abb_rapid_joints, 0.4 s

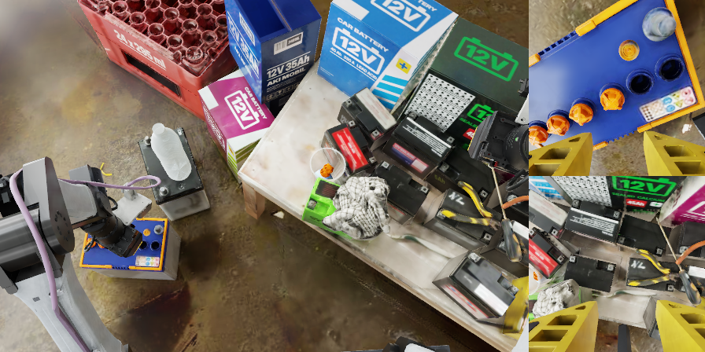R joints -25 84 88 -69 0 0, 301 -351 324, 37 -17 -92, -42 -91 0, 38. L joints 17 133 55 -13 0 49, 292 300 -66, -2 0 -100, -53 -85 1, 34. Camera 69 0 892, 35 -2 -94, -6 -100 0
T_ROB_R: MoveAbsJ [-25.4,84.5,87.8,-69.5,-0.5,-0.2], vmax, fine, tool0;
T_ROB_R: g_MoveTo 38.1;
T_ROB_L: MoveAbsJ [16.8,133.0,55.2,-13.2,-0.1,49.3], vmax, fine, tool0;
T_ROB_L: g_MoveTo 33.6;

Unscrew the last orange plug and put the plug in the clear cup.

T_ROB_R: g_MoveTo 37.0;
T_ROB_L: MoveAbsJ [17.0,134.8,56.6,-12.8,-0.1,48.6], vmax, fine, tool0;
T_ROB_L: g_MoveTo 33.8;
